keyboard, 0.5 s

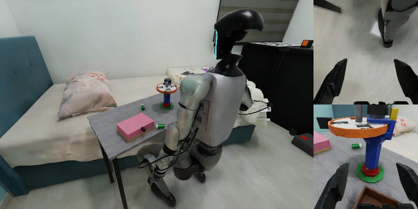R 163 362 794, -99 4 15, 15 -8 99, 79. L -4 700 437, -18 98 12, 79 7 61, 79. Camera 563, 0 49 87, 100 0 0

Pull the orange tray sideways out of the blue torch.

R> a26 f6 w10 k1 e1 l1
